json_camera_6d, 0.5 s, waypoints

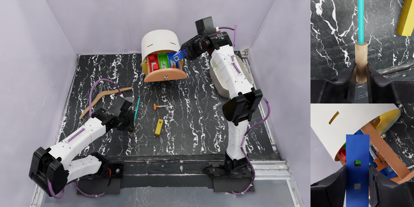R 139 -247 907, -22 -18 96, 51 82 27, 32. L -114 123 919, 28 14 95, 96 -1 -28, 17. Camera 951, -3 -50 -86
{"right": {"position": [0.139, -0.247, 0.907], "rotation": [0.830, -0.551, 0.085, 0.513, 0.815, 0.269], "gripper": 0.032}, "left": {"position": [-0.114, 0.123, 0.919], "rotation": [0.029, -0.991, 0.133, 0.960, -0.009, -0.279], "gripper": 0.017}}

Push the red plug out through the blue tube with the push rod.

{"right": {"position": [0.220, -0.256, 0.943], "rotation": [0.717, -0.676, -0.171, 0.697, 0.689, 0.198], "gripper": 0.000}, "left": {"position": [-0.129, 0.150, 0.967], "rotation": [0.225, -0.968, 0.111, 0.967, 0.208, -0.144], "gripper": 0.000}}
